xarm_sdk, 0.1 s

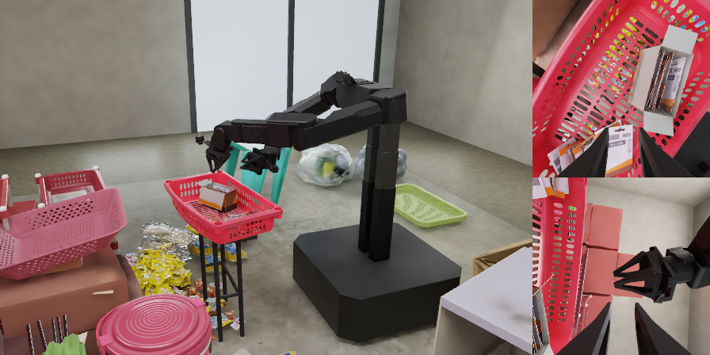R 498 -46 189, 85 51 8, -15 10 98, 23. L 622 -11 198, 18 -27 -95, -70 -71 7, 29. Camera 1013 1695 797, -31 -89 -34, -94 33 0
right.set_servo_cartesian([497.9, -45.5, 188.7, 85.5, 9.3, 120.2])
right.set_gripper_position(197)
left.set_servo_cartesian([622.2, -11.4, 197.9, 175.5, -18.4, -43.3])
left.set_gripper_position(245)

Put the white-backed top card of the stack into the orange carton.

right.set_servo_cartesian([489.3, -53.5, 190.1, 86.1, 9.7, 120.3])
right.set_gripper_position(202)
left.set_servo_cartesian([603.0, 10.9, 174.1, 173.1, -16.0, -42.9])
left.set_gripper_position(254)
